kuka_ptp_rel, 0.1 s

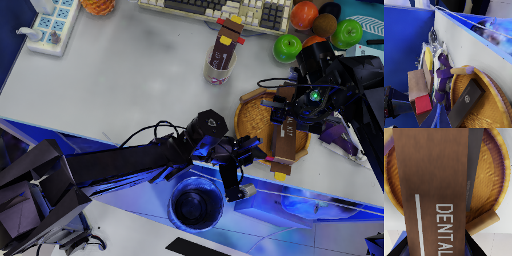R joints 32 126 123 -81 -1 25, 379 -62 122, 4 6 -100, 12 -99 -6, 44. L joints -40 92 41 27 31 101, 284 -33 123, 28 -89 -36, -20 31 -93, 0. Camera 80 120 755, 32 2 -95, 32 -94 8

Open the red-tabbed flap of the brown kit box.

R: GRIP(28.2)
L: PTP_REL {A1 -0.70, A2 -1.26, A3 -0.37, A4 -0.73, A5 -0.69, A6 -0.33}
